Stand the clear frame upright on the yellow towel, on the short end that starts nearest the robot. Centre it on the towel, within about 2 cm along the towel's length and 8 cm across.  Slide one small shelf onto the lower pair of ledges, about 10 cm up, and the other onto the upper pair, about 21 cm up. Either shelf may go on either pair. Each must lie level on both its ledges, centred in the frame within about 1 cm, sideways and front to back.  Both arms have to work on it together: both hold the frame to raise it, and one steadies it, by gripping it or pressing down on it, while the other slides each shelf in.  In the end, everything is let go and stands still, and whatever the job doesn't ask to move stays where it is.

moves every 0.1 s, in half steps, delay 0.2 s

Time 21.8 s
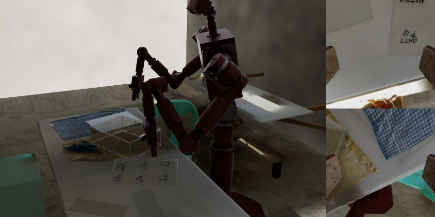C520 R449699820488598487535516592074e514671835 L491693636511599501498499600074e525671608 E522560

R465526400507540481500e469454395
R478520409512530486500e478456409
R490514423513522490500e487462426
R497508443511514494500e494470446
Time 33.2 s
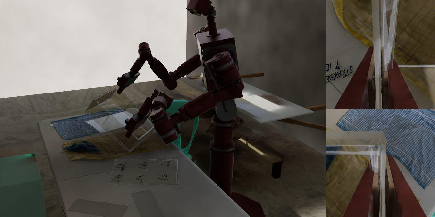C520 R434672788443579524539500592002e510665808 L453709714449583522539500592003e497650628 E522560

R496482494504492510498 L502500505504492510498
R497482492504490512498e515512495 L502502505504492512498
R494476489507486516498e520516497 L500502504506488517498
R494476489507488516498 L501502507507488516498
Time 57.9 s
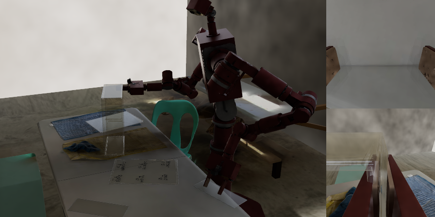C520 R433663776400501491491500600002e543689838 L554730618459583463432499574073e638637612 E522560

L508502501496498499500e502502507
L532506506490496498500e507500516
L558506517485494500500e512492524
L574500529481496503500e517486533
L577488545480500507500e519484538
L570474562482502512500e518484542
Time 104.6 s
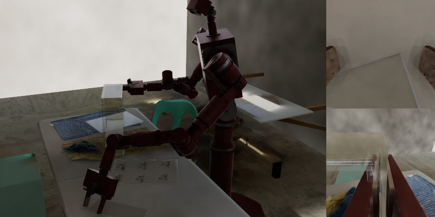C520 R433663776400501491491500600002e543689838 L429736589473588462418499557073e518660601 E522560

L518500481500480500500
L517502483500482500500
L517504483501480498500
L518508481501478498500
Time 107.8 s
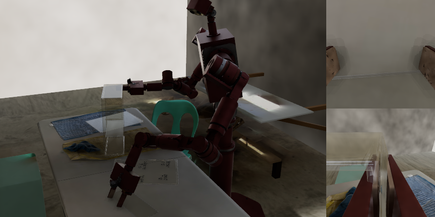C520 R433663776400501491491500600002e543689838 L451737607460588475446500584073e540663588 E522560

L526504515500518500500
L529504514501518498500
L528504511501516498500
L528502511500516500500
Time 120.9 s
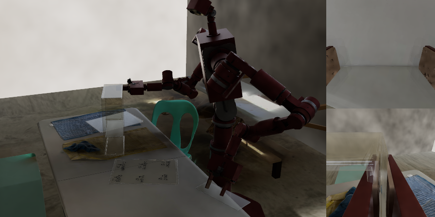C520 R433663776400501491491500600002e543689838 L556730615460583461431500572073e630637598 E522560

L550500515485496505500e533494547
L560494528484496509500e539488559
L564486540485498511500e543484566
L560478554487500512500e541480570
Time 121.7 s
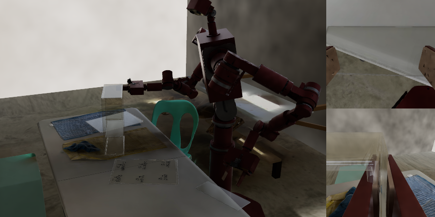C520 R433663776400501491491500600002e543689838 L576724631450568447429502571073e642633619 E522560

L515484534500502506500e509490527
L506494513e504494510
hold
hold
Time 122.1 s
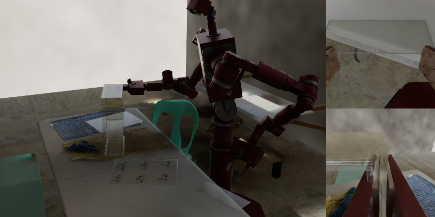C520 R433663776400501491491500600002e543689838 L580720639445565447431500572073e645630627 E522560

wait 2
L506504496487508495500
L508506490475514492500
L509508488473516492495
L508508490471516491495
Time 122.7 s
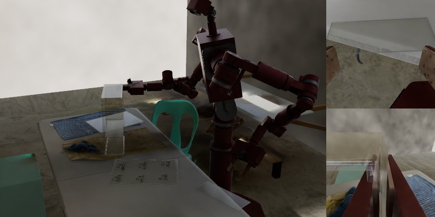C520 R433663776400501491491500600002e543689838 L581721638444562445435509576073e645631628 E522560

L508508490471516493500
L508510490472516493500
L509510488473518492495
L507508488471518491495
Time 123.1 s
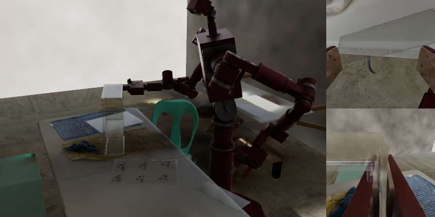C520 R433663776400501491491500600002e543689838 L583723635440553440446529579069e644635631 E522560

L507508488471516491495
L506510490471516491500
L506510490471518491500
L506508490473518492500
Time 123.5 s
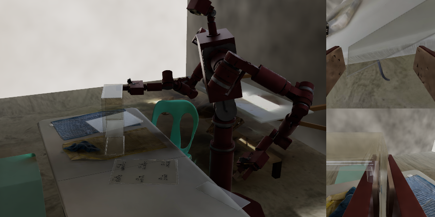C520 R433663776400501491491500600002e543689838 L585725633436545438460549577062e643639632 E522560

L506508490473516492495
L506510490471516493495
L504510489471516493495
L504510489473518492500
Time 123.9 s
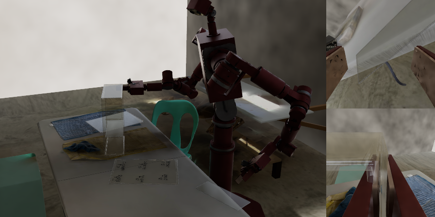C520 R433663776400501491491500600002e543689838 L586726631430536438473567569057e641644633 E522560

L504510489473518492500
L503510486471516491500
L501510487471516491495
L503510488473518492495
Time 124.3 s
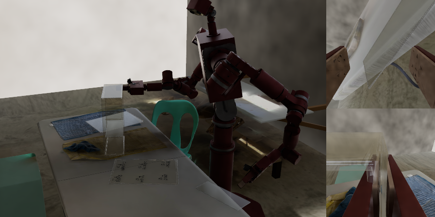C520 R433663776400501491491500600002e543689838 L587729628424528441487582556054e638648634 E522560

L501510487472518493495
L498510488471518493500
L498510488471516491500
L496510488473516492500
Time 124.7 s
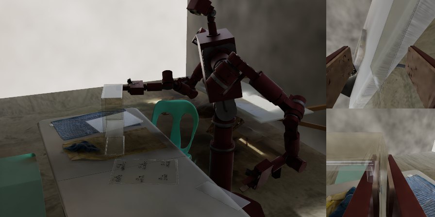C520 R433663776400501491491500600002e543689838 L588731626418521447498592538047e635653633 E522560

L494510489471518491500
L494510489471518491500
L488510487479512494500
L480512486486508497500
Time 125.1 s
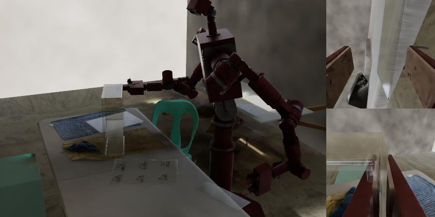C520 R433663776400501491491500600002e543689838 L587733623413516454509598517047e632657632 E522560

L483510489492506499500
L483506489
L477504489
L477502489
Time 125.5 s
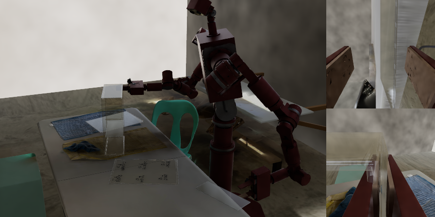C520 R433663776400501491491500600002e543689838 L583735620411514456511599510046e629660630 E522560

L480502490
L482502491
L484502492
L493502495500500500460
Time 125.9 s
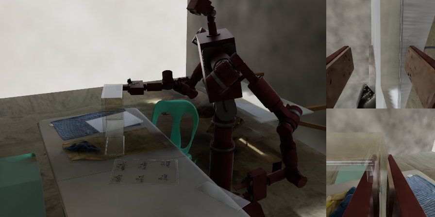C520 R433663776400501491491500600002e543689838 L578735619411514457511599510046e629660627 E522560

L501502498500500500460
L500500500500500500478
L500500500501500498492
hold
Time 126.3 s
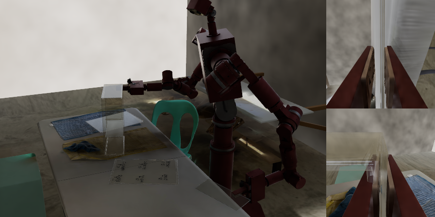C520 R433663776400501491491500600002e543689838 L577736618411514457511599510003e628660626 E522560

hold
hold
L502496501
L502492501
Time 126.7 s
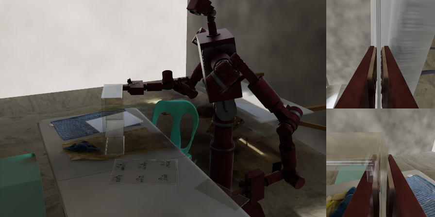C520 R433663776400501491491500600002e543689838 L577736618411514457511599510003e629660626 E522560

L504488501
L504484501
L503480503
L504476501
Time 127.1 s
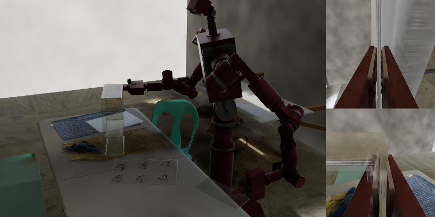C520 R433663776400501491491500600002e543689838 L577733618411514456511599510003e630658625 E522560

L496474500
L489474500
L489476500
L489476500
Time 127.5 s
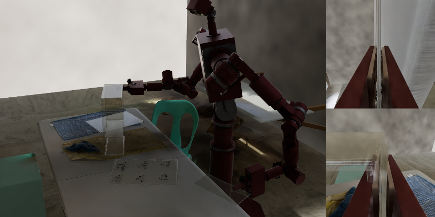C520 R433663776400501491491500600002e543689838 L576728618411514456511599510003e632653622 E522560

L487474501
L491480501
L491480501
L488476502
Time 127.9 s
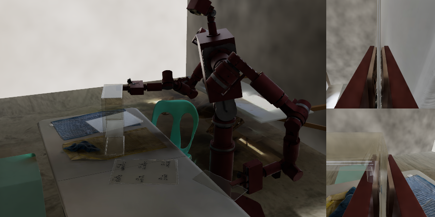C520 R433663776400501491491500600002e543689838 L573723618411514456511599510003e634649619 E522560

L487476499
L487476499
L488476502
L491480501
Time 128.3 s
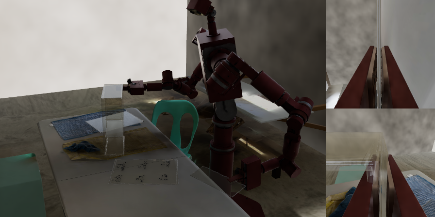C520 R433663776400501491491500600002e543689838 L571718618411514456511599510003e635646616 E522560

L489478500
L487476501
L487476501
L487476499
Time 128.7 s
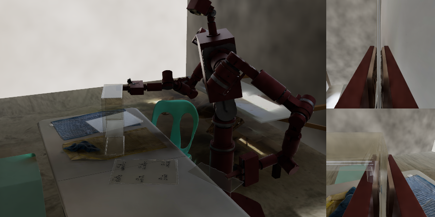C520 R433663776400501491491500600002e543689838 L568713619411514456511599510003e636642613 E522560

L487474499
L491480501
L497490501
hold
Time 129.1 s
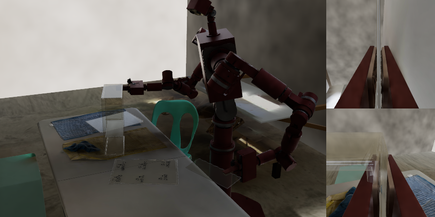C520 R433663776400501491491500600002e543689838 L566709619411514456511599510003e637640612 E522560

hold
hold
L494502504e497506501
L478506513501500503498e490520503
L456510524502498505498e481538503
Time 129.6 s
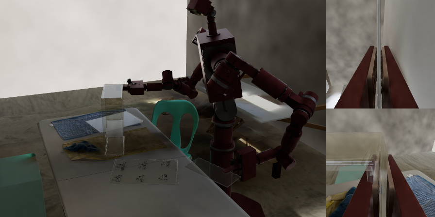C520 R433663776400501491491500600002e543689838 L565708619411515457511599510003e636641611 E522560

L434512536504498506498e471554503
L412514547508498507498e458566503
L397512560509500506498e445576504
L383506572510504506498e431582505
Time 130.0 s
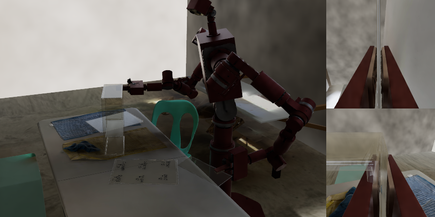C520 R433663776400501491491500600002e543689838 L549711628411512456507599513003e628653612 E522560

L374500583512506507498e417586508
L365490597510512506498e402588508
L362480609509518504498e389582510
L365468617506522502498e377574511
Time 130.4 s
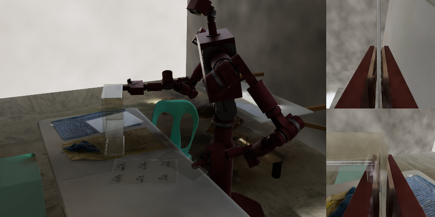C520 R433663776400501491491500600002e543689838 L523711647408512463505598520003e610670614 E522560

L375458625503528503498e368564512
L385450631499534504498e360552511
L403446629493536501498e359538513
L415440632488540504498e355524513
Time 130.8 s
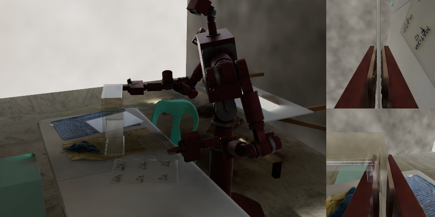C520 R433663776400501491491500600002e543689838 L500704671402512481508598519003e587681616 E522560

L434444627481542503498e357510512
L451448618476542506498e363498510
L466456607474542507498e372486509
L477464594471538508498e382478509
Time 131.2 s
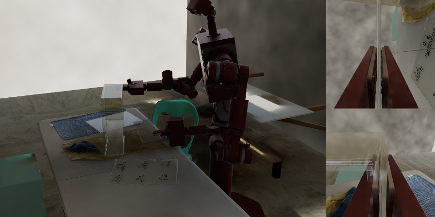C520 R433663776400501491491500600002e543689838 L485691700401509514509600499003e555684619 E522560

L487474577471534508498e399474509
L494484562472530506498e412470506
L497488551474526507498e424470506
L499494536478520506498e442474505
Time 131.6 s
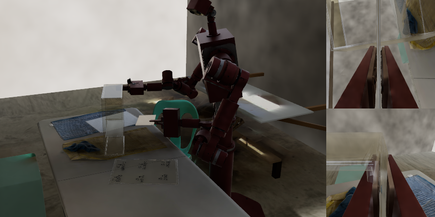C520 R433663776400501491491500600002e543689838 L483687715407509535501598478003e536680620 E522560

L501496524483514504498e458480503
L501498513490508503498e476488501
L500500506e491496501
hold
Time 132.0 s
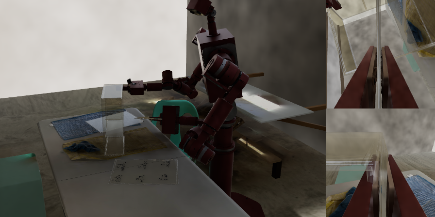C520 R433663776400501491491500600002e543689838 L483686720410511543495594466003e526676621 E522560

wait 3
L491494507499498502498e497502514
L468474530500488504498e487506553
L445448556502478505498e481510602
L438432570503474503498e480504630
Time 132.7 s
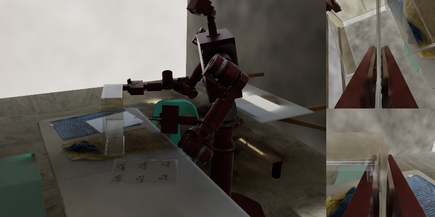C520 R433663776400501491491500600002e543689838 L478683725408509538495594465003e524676631 E522560

L447430569503472499498e484494636
L462440558502476494498e493488620
L481462538502486494498e497490577
L494486515501494496498e501496530
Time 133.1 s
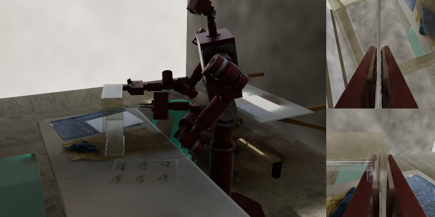C520 R433663776400501491491500600002e543689838 L469670737403509522501594466003e521676649 E522560

hold
hold
hold
hold
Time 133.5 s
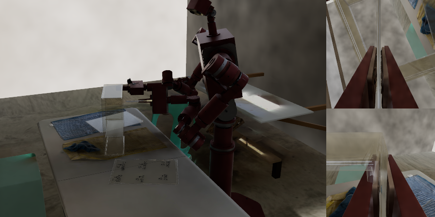C520 R433663776400501491491500600002e543689838 L468669738402511519503594466003e521675656 E522560

L499502497
L496504494
L487502495
L482502497
L479502498
L477502497
L473500498
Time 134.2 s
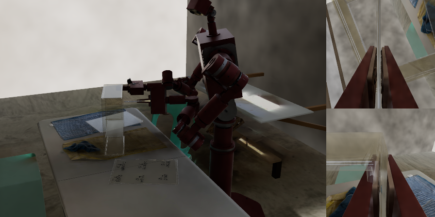C520 R433663776400501491491500600002e543689838 L465669738402511519504594466003e520674655 E522560

L471500497
L473500498
L473502498
L471502497
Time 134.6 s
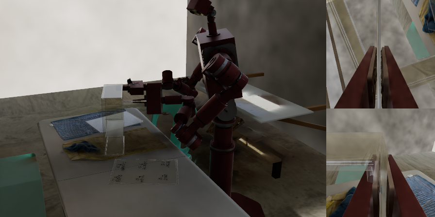C520 R433663776400501491491500600002e543689838 L459669737402511519504594466003e517673654 E522560

L471500497
L471500497
L484500498
L484502498
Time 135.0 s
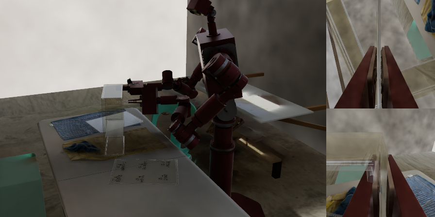C520 R433663776400501491491500600002e543689838 L453669737402511519504594466003e515671652 E522560

L477502497
L472500495
L471502497
L483502500
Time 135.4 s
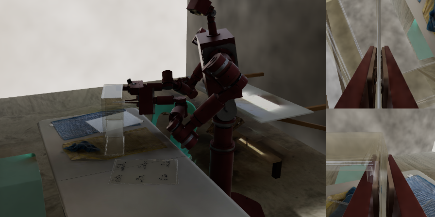C520 R433663776400501491491500600002e543689838 L449669736402511519504594466003e513670651 E522560

L484500498
L475500497
L473502498
L477512497506500500498
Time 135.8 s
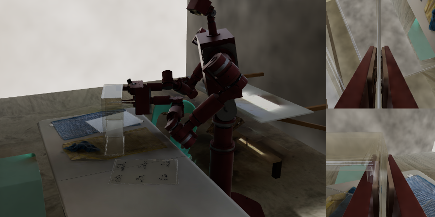C520 R433663776400501491491500600002e543689838 L444669736402511519504594466003e512669651 E522560

L483520495513500501498
L489518496510500502498
L494518498511500500498
L498522499513500501498
